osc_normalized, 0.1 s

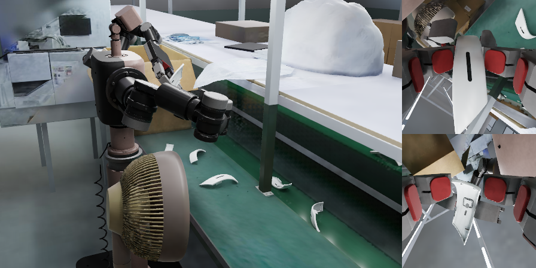R 200 -18 390, -16 99 6, -85 -17 50, 19. L 227 -25 418, 3 -83 -55, 72 40 -57, 14. Camera -322 -1718 867, 35 87 -34, 93 -37 0

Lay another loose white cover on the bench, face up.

[-0.001, -0.007, -0.004, 0.000, 0.000, 0.000, -0.19, 0.000, 0.000, 0.000, 0.000, 0.000, 0.000, 0.96]
